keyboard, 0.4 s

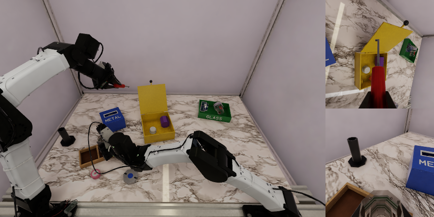R -257 557 428, -77 24 59, 61 1 79, 40. L -192 361 584, 52 74 43, 73 -65 22, 18. Camera 643, 1 65 76, 100 -2 0

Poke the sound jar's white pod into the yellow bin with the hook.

R> z16 L> x18
